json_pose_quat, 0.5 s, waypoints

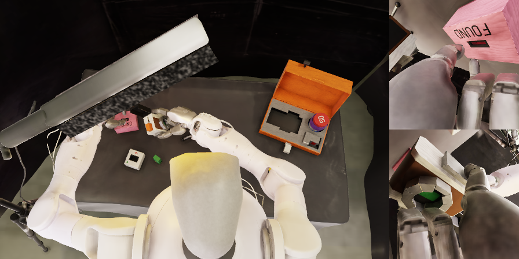R 438 189 125, -22 76 -61, -93 -36 -10, 78, tips -49 -60 200, -48 -154 197, -18 -80 97, 2 -80 89, 20 -86 80. L 496 344 75, 9 -51 -86, 96 27 -6, 19, tips -38 87 195, -35 114 194, -16 78 99, 5 79 94, 23 83 83. Camera 9 25 1272, 34 2 -94, 3 -100 -1
{"right": {"position": [0.438, 0.189, 0.125], "rotation": [0.286, -0.753, 0.489, 0.334], "gripper": 0.078, "thumb": [-0.049, -0.060, 0.200], "index": [-0.048, -0.154, 0.197], "middle": [-0.018, -0.080, 0.097], "ring": [0.002, -0.080, 0.089], "little": [0.020, -0.086, 0.080]}, "left": {"position": [0.496, 0.344, 0.075], "rotation": [0.193, 0.575, 0.773, -0.183], "gripper": 0.019, "thumb": [-0.038, 0.087, 0.195], "index": [-0.035, 0.114, 0.194], "middle": [-0.016, 0.078, 0.099], "ring": [0.005, 0.079, 0.094], "little": [0.023, 0.083, 0.083]}}

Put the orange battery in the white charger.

{"right": {"position": [0.435, 0.183, 0.132], "rotation": [0.281, -0.729, 0.479, 0.401], "gripper": 0.066, "thumb": [-0.050, -0.059, 0.200]}, "left": {"position": [0.444, 0.291, 0.141], "rotation": [0.392, 0.497, 0.711, -0.306], "gripper": 0.045, "thumb": [-0.042, 0.079, 0.197], "index": [-0.039, 0.126, 0.198]}}
